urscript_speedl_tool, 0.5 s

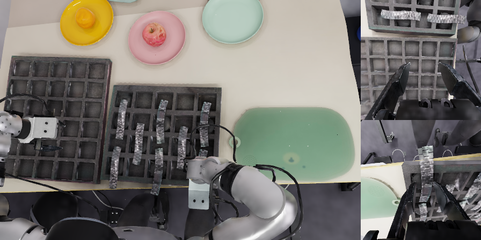R -71 819 38, -6 100 -1, -100 -6 6, 36. L -454 741 138, 34 94 -2, -2 -1 -100, 58. Camera 867, -15 96 22, 99 16 0

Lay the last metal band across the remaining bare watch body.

speedl(in_tool([-0.023, -0.054, -0.090, 0.00, -0.01, 0.01]), a=5) # right
rq_move(127) # right
speedl(in_tool([0.000, 0.000, 0.000, 0.00, 0.00, 0.00]), a=5) # left
rq_move(74) # left
